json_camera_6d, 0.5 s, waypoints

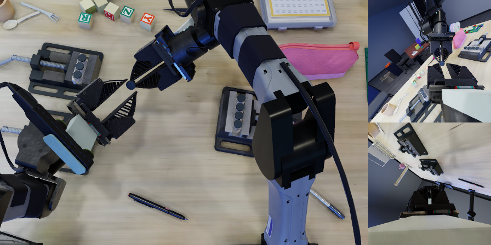R -94 -84 762, -79 43 43, 58 75 31, 10. L -108 -64 746, 70 -66 28, 58 75 32, 31. Camera 859, 7 -33 -94
{"right": {"position": [-0.094, -0.084, 0.762], "rotation": [0.188, -0.499, 0.846, 0.583, 0.750, 0.313], "gripper": 0.010}, "left": {"position": [-0.108, -0.064, 0.746], "rotation": [0.418, 0.061, -0.906, 0.581, 0.749, 0.318], "gripper": 0.031}}

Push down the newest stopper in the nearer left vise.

{"right": {"position": [-0.094, -0.084, 0.762], "rotation": [0.183, -0.497, 0.848, 0.580, 0.751, 0.315], "gripper": 0.000}, "left": {"position": [-0.108, -0.067, 0.749], "rotation": [0.420, 0.053, -0.906, 0.579, 0.753, 0.313], "gripper": 0.032}}
